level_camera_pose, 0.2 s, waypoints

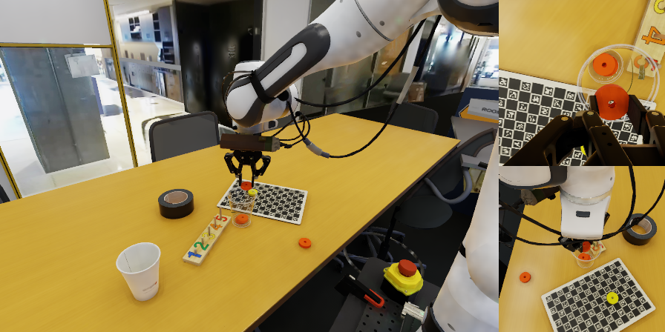R 1 381 679, -1 100 0, -99 -1 10, 35. Camera 527, 1 43 90, 100 -2 0
R500595420499600500401499510035

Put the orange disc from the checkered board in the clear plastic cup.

R498595419500600500401500511020
